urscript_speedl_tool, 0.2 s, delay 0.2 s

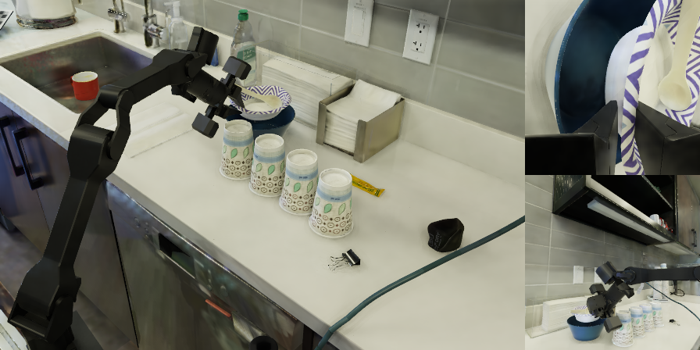R -54 559 1080, 55 67 51, 49 -74 45, 8. Camera 659, 0 57 82, 100 0 0

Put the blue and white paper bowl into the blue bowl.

speedl(in_tool([-0.002, -0.014, 0.011, 0.04, 0.00, -0.01]), a=5)
rq_move(171)
